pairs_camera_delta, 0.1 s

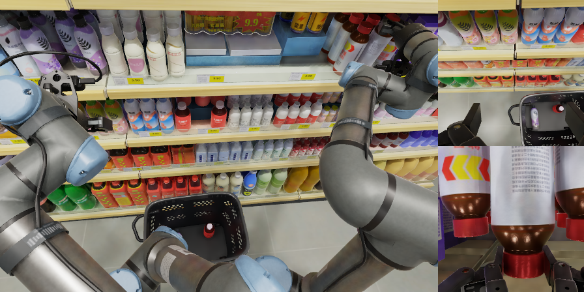R 541 -391 810, 4 -71 71, -99 -10 -4, 41. L -349 -43 691, -12 8 99, 99 -5 12, 87. Camera 619, 7 -56 -82

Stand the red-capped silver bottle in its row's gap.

R: position x=-2 y=+5 z=+19 rotation rx=-2.6 ry=+0.0 rz=-0.2 grip=-39
